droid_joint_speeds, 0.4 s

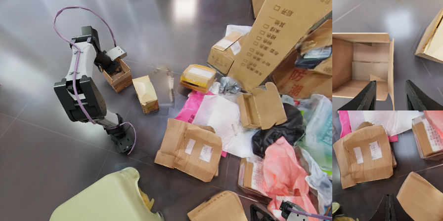R joints 4 70 80 -74 -28 -8, 251 -213 292, 36 49 -79, 39 -85 -35, 0. L joints 70 78 69 -63 19 57, 151 561 196, 40 16 -90, 18 -98 -9, 31. Camera 76 -18 810, 23 36 -90, 84 -54 0

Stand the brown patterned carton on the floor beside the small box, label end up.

[0.00, 0.00, 0.00, 0.00, 0.00, 0.00, 1.00, 0.00, 0.00, 0.00, 0.00, 0.00, 0.00, 0.66]
